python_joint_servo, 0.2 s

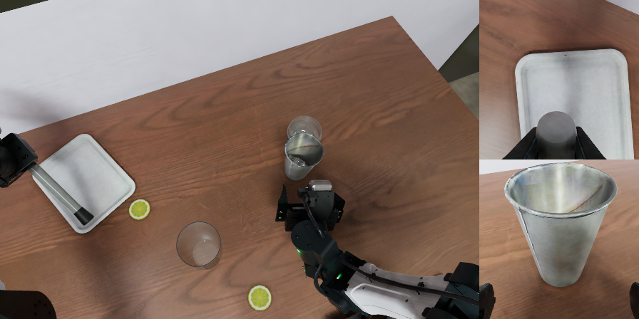R joints 27 84 9 47 43 21, 308 -228 90, 88 -33 -35, -35 -94 0, 91. L joints 7 142 142 -65 4 -13, 572 319 145, 43 0 -90, 31 -94 15, 23. Camera 155 -14 760, 38 -14 -91, -37 -93 0
right.servo_j([0.468, 1.472, 0.155, 0.819, 0.745, 0.364])
right.gripper.move(0.091)
left.servo_j([0.126, 2.482, 2.484, -1.132, 0.066, -0.235])
left.gripper.move(0.023)

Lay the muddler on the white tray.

right.servo_j([0.468, 1.472, 0.155, 0.819, 0.748, 0.366])
left.servo_j([0.126, 2.471, 2.449, -1.115, 0.070, -0.233])
left.gripper.move(0.013)
